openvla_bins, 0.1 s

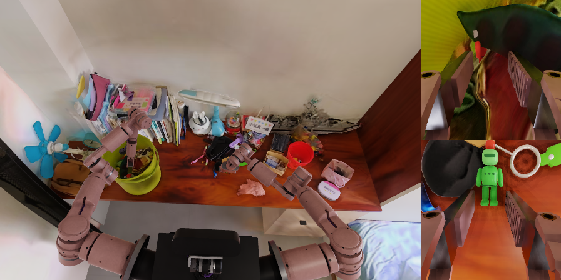R 91 180 1400, -5 26 96, 100 8 2, 31. L -408 139 1243, -24 78 58, -19 -62 76, 35. Camera 1301, 0 -53 -85

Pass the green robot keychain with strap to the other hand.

128 127 128 128 128 128 0 128 128 128 128 128 128 112
